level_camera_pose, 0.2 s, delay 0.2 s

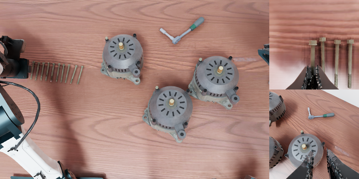R 267 607 317, -44 62 65, 82 0 57, 18. L -453 885 421, 2 92 39, 100 2 -9, 3. Camera 921, -6 93 35, 100 7 0
R567652329456562565582500557018 L387721355502592539600502491003

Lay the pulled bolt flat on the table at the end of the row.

R569655331457565563583501555018 L385725356505591541599500489000
